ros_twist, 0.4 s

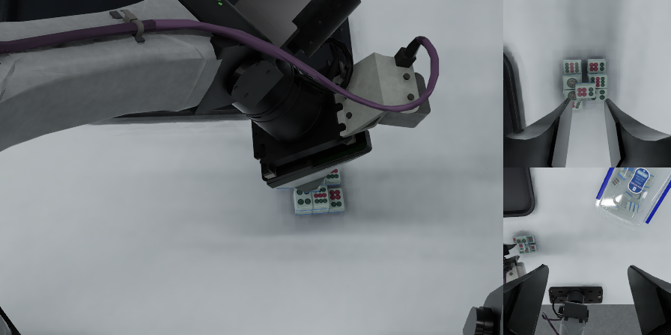R 271 -275 314, 49 0 -87, -1 -100 0, 87. L 201 -66 66, 0 -54 -84, -100 -6 5, 34. Camera -114 -1 717, 43 -1 -90, 0 -100 1

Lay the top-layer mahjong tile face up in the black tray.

right_twist: {linear: {x: 0.000, y: 0.000, z: 0.000}, angular: {x: 0.00, y: 0.00, z: 0.00}}
right_gripper: {position: 0.087}
left_twist: {linear: {x: -0.004, y: -0.002, z: -0.021}, angular: {x: 0.01, y: 0.00, z: 0.00}}
left_gripper: {position: 0.036}
